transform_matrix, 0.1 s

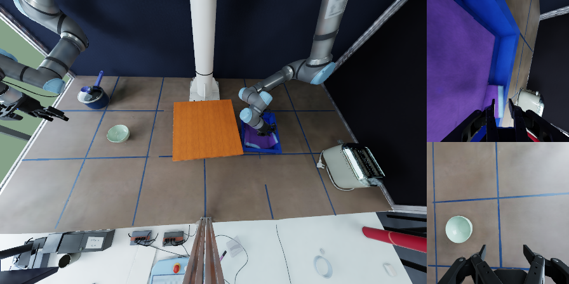R 423 -826 201, -1 7 -100, -5 -100 -7, 87. L 470 482 74, 10 79 -60, -11 61 79, 36. Camera 861 -1 815, -41 7 -91, 5 100 5
right matrix: 0.999 -0.051 -0.011 0.423 -0.050 -0.997 0.067 -0.826 -0.015 -0.066 -0.998 0.201; gripper: 0.087
left matrix: -0.990 -0.108 0.097 0.470 0.011 0.608 0.794 0.482 -0.144 0.786 -0.601 0.074; gripper: 0.036

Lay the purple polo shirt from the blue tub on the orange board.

left matrix: -0.990 -0.108 0.095 0.471 0.010 0.606 0.795 0.487 -0.144 0.788 -0.598 0.071
